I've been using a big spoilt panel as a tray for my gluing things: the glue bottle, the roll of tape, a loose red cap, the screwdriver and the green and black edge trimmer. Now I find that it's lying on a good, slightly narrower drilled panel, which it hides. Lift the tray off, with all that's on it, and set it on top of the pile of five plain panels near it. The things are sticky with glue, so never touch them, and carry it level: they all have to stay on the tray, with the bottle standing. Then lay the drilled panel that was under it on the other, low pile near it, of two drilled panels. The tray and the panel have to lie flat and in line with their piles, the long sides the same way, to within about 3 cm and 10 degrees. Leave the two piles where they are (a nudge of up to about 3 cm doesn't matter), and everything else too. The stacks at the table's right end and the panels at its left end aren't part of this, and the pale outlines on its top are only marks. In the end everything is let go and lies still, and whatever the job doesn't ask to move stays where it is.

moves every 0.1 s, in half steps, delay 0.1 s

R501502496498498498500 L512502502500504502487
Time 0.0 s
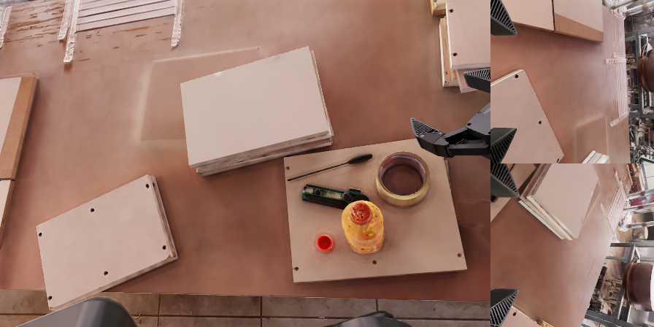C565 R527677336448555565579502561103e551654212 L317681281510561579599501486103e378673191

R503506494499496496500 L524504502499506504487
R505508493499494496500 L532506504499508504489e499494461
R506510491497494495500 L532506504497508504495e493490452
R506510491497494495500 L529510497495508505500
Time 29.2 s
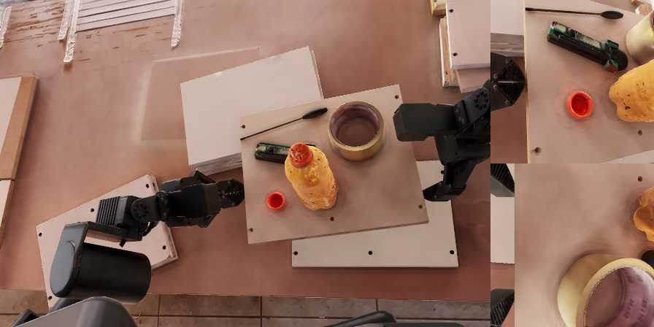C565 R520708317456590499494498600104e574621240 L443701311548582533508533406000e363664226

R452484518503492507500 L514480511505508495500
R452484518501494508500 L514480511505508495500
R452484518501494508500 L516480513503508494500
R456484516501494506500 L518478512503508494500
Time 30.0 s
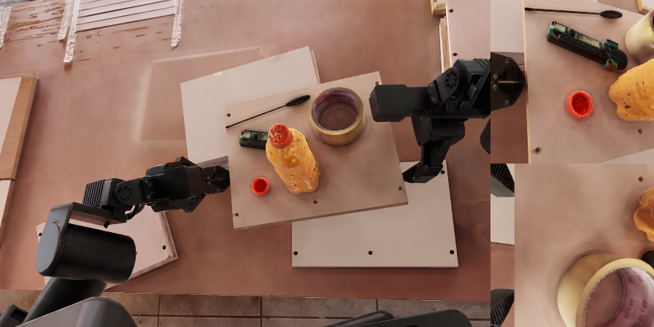C565 R513708325457590499492498600104e572620251 L436701319547582533509533406000e360662228

R448484519501494508500 L514480515505508495500
R446486516501494508500 L514480515505506495500
R450484515502494509500 L516478513503506494500
R450484515502494509500 L518478513503508494500
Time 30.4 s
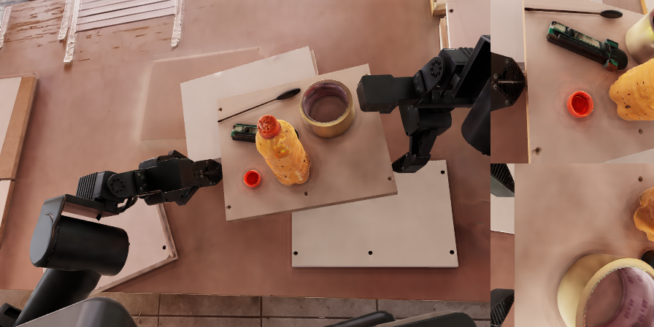C565 R509707330457590498491498600104e568626254 L432701322547582534510533406000e359661229

R450486515501494508500 L518478513505508495500
R448486517501494508500 L516480515505506495500
R448486519501494508500 L516480515503506494500
R448486519501494508500 L516478515503508494500
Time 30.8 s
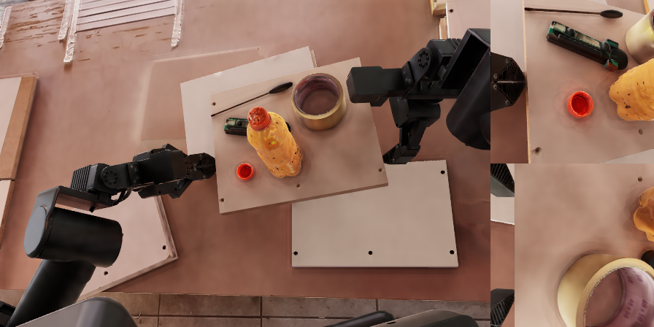C565 R505707335456590498491498600104e565631258 L428701326547582534510533406000e359660230

R448486519502494509500 L515478517505508495500
R450486515502492509500 L520478514503508494500
R451486513501492506500 L520480512503508494500
R448486515501494506500 L517478515505506495500e512502510
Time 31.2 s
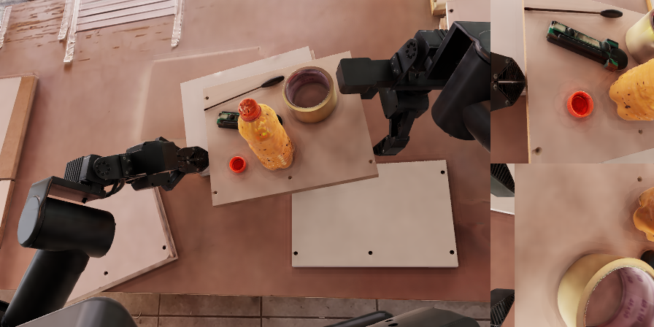C565 R502708338456590498490497599104e561635261 L425701330547582534510533406000e358659232

R446484516501494508500 L517478517505506495500e512502510
R450486517501492508500 L519478516503506494500
R450486519501492506500 L521478518503508494500
R450486519503494507500 L521476520505508493500
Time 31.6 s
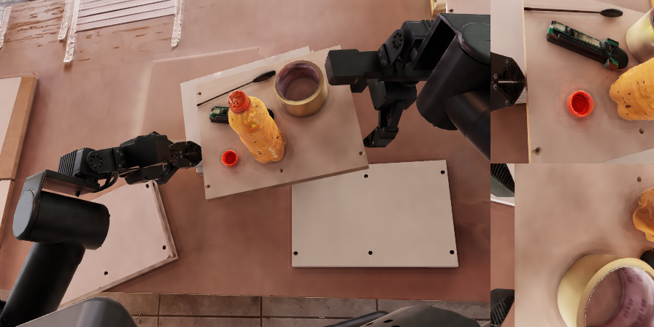C565 R498707343456590497489498599104e557637265 L421701333546582534511533406000e358659233

R450486515501494508500 L521476516505506493500
R451488513501494506500 L523478517503506492500
R450488517503494507500 L521480518503506494500
R448488519501492506500 L521478520505506495500
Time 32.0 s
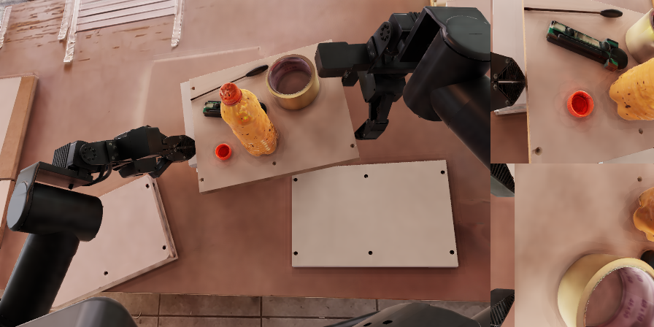C565 R494708347456590497489497599104e553639269 L418701337546582535512533406000e358658235

R450488519501492506500 L523476520505508493500
R448486519502494509500 L520478522505508493500
R448486519503494507500 L521478520505506495500
R450488515501492506500 L525478517503506494500
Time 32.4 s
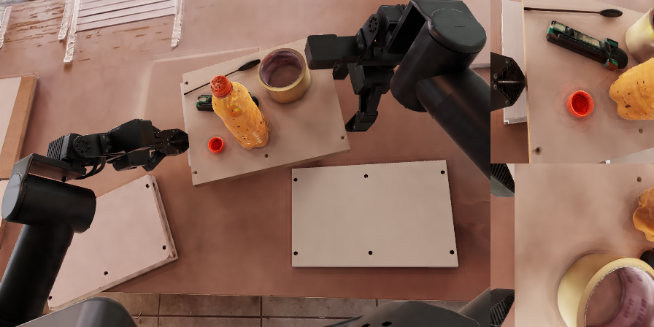C565 R490708351456590497488497599104e548641273 L414702341546582535512534407000e357656237

R450486517501492506500 L525478519505506493500
R450488517501494506500 L525478521505508493500
R448488517503494507500 L523478520505508495500
R450486515503492507500 L527476519505506495500
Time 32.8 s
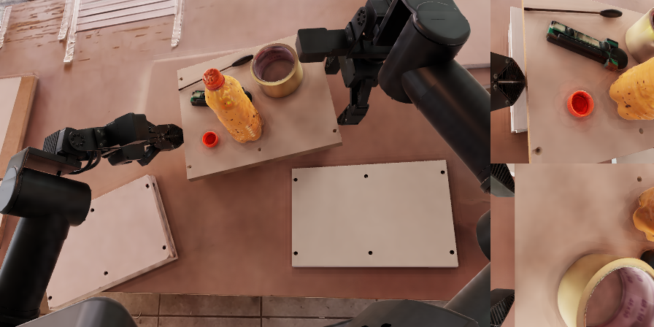C565 R486709355456590497487498599104e543642277 L410702345545582536513534407000e357655239

R453486514501492506500 L530476516503506492500
R453486512501494506500 L530478516503508492500
R453486512503494507500 L530478516505508493500
R455486510503492507500 L532476514505508493500
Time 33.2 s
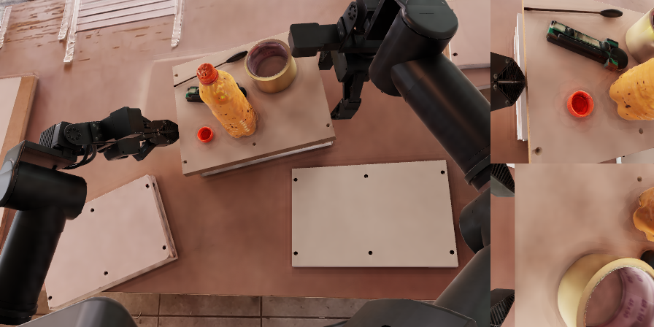C565 R483709358456590496487498599104e539642280 L407703347545582536513533407000e357654241

R458486508501492506500 L534476512505506495500
R458486506501494506500 L534476512505506495500
R461484503503494507500 L537476509505508495500
R464488499503494507500 L540482505505508493500
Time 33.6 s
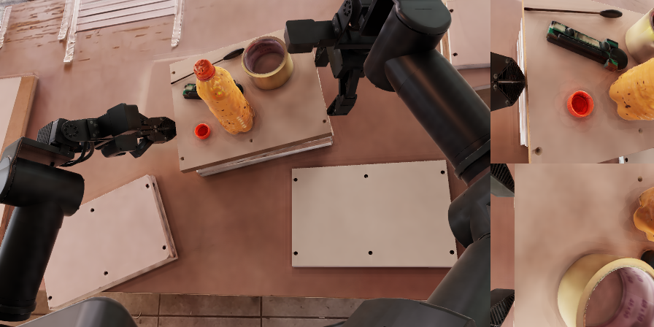C565 R482709360456590496486497599104e537642281 L406703349545582536514533407000e358653241

R466492498501494506500 L542484504505508493500
R464496495501494506500 L542488502503508492500
R466496496501494506500 L544488502503508494500
R466494496503494507500 L544486502505508495500
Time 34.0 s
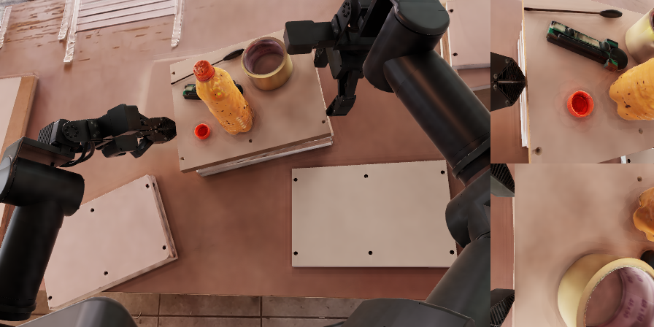C565 R482711360456590496486498599104e536642282 L406704349545582536514533407000e358653242

R466494496503494507500 L544484502505508495500
R464494495501494506500 L545486500505508493500
R464496495501494506500 L545490500505508493500
R464496495501494506500 L545490500503508494500
